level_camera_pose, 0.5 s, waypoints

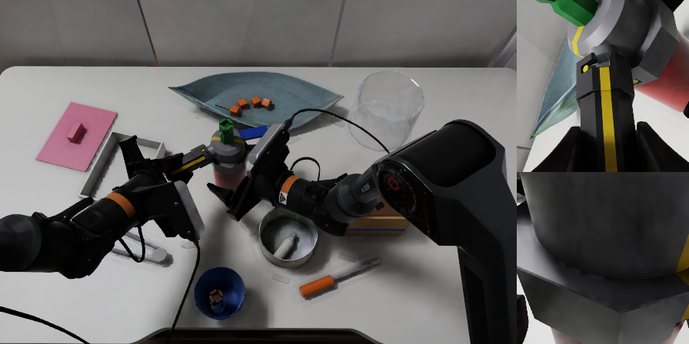R -53 653 364, -77 36 52, 56 -1 83, 91. L -127 574 323, 45 46 77, 34 71 -62, 28. Camera 706, 0 88 48, 100 0 0
R487663341423536552556499583091 L468644331545546577534571438028

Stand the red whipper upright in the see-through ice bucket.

R493659336423535553556499583092 L468644331545546577534571438018
